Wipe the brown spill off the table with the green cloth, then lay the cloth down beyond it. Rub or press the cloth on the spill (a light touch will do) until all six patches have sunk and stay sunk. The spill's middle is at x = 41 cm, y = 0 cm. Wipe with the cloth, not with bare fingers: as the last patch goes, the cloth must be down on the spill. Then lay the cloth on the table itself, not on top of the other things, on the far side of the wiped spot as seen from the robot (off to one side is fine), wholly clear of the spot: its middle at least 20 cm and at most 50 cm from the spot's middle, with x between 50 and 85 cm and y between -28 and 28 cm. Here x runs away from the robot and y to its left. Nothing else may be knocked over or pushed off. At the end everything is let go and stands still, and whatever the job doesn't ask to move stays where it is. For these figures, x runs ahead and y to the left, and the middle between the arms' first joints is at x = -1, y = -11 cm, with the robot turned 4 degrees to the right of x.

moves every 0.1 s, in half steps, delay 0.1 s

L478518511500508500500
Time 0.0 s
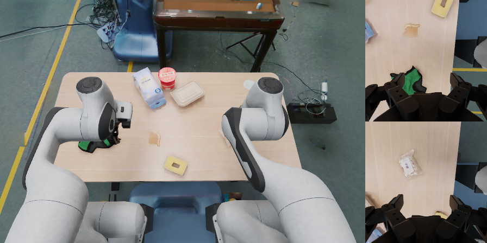C565 R569705334501600500503500400085e570619215 L441705330499600499503499400085e446619213

L456536522500516500500
L444546527500520500500
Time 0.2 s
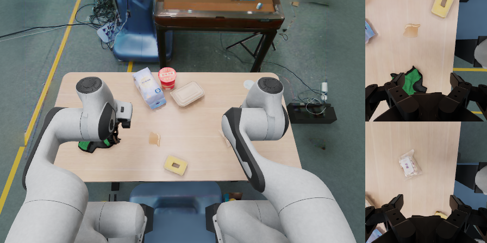C565 R569705334501600500503500400085e570619215 L440706331499600500501500400085e445619213

L429562531497524500500
L422572535496524501500
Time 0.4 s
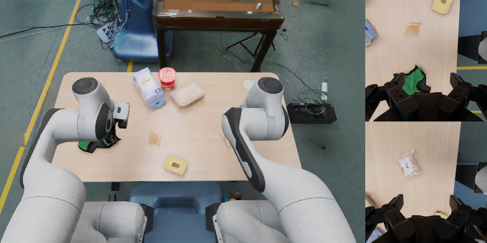C565 R569705334501600500503500400085e570619215 L436708333500600501495501400085e444618216

L419574537494526502500
L417576539495526504500
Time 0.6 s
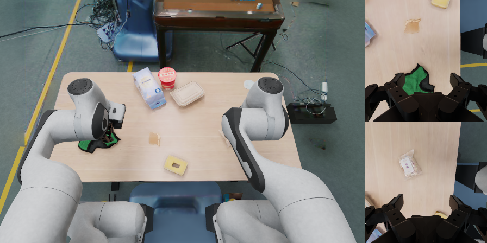C565 R569705334501600500503500400085e570619215 L430714336500600501487501401085e443616221

L417576539495526504500
L417572539495526504500
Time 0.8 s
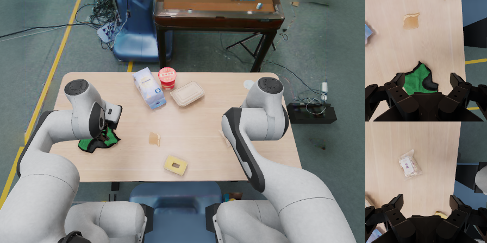C565 R569705334501600500503500400085e570619215 L425719338501600501481502402085e442614227

L416568540495526504500
L413568543495526504500
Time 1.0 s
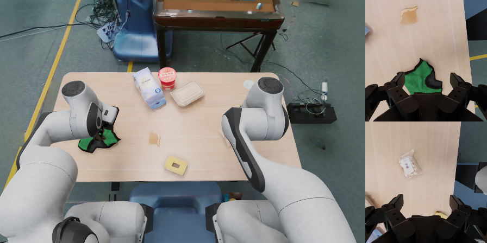C565 R569705334501600500503500400085e570619215 L421722340501600502477502403085e441613231

L413566543495526504500
L411568544495526504500
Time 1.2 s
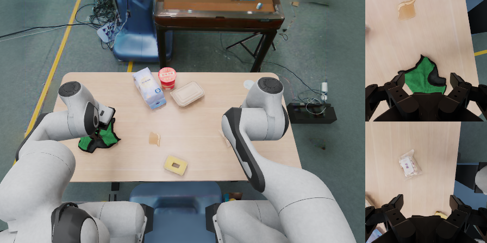C565 R569705334501600500503500400085e570619215 L416726343501600502471502404085e440613237

L411570544495526504500
L413570543495526504500
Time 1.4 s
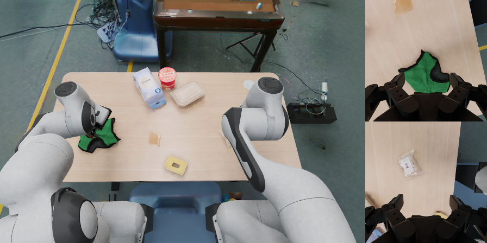C565 R569705334501600500503500400085e570619215 L410730346501600502465502407085e439612243

L416572543494526502500
L424568541496524501500
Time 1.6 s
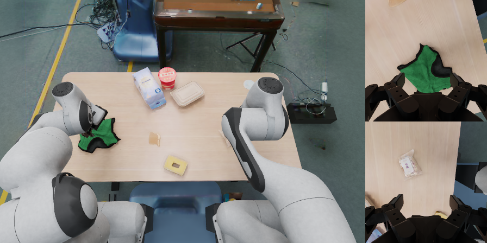C565 R569705334501600500503500400085e570619215 L404734348499600502458501409085e438612250

L434562540496520498500
L445556537496516498500
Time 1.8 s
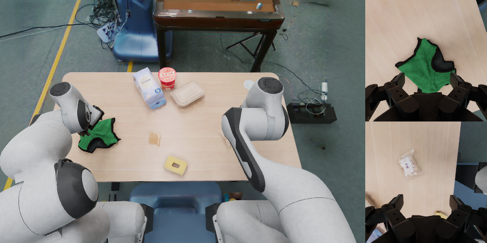C565 R569705334501600500503500400085e570619215 L399738350499600501453501412085e437613256

L460540527497510500500
L467534523497510500500
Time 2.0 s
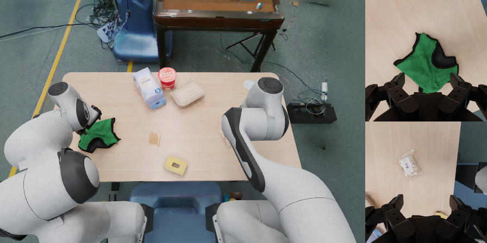C565 R569705334501600500503500400085e570619215 L396742352499600500450500414085e436614262

L472530519499510498500
L475526516500512497500
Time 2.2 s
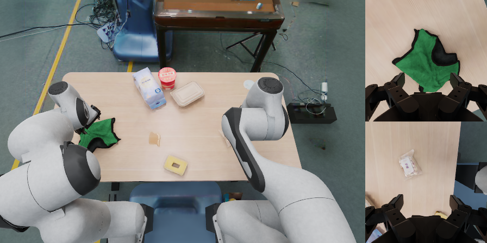C565 R569705334501600500503500400085e570619215 L395743353499600500448500415085e436614264

L472526513499510498500
L473526512499508498500
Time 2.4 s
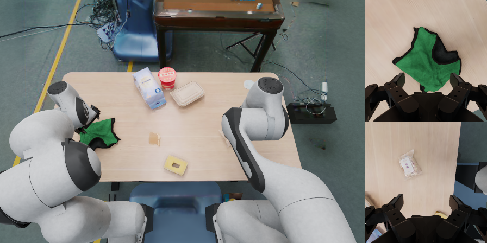C565 R569705334501600500503500400085e570619215 L393744354499600500445500417085e436614266

L475526514499508498500
L476526512499508498500
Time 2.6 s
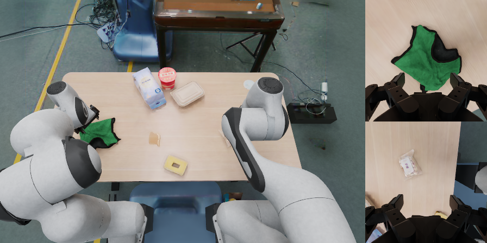C565 R569705334501600500503500400085e570619215 L392745355499600500443500417085e435615268

L476526512499508498500
L481522511
